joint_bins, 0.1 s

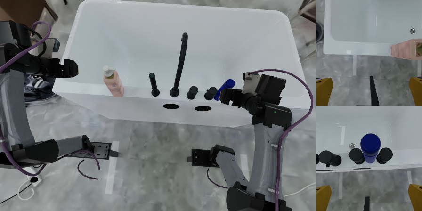R joints -12 56 61 -58 -6 -8, 252 -346 230, 60 -2 -80, -4 -100 0, 93. L joints 14 78 97 -84 7 10, 274 357 304, 45 -1 -89, 3 -100 2, 93. Camera -33 -27 837, 33 1 -94, 7 -100 1

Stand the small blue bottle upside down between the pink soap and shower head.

131 117 104 151 132 133 255 128 128 128 128 128 128 255
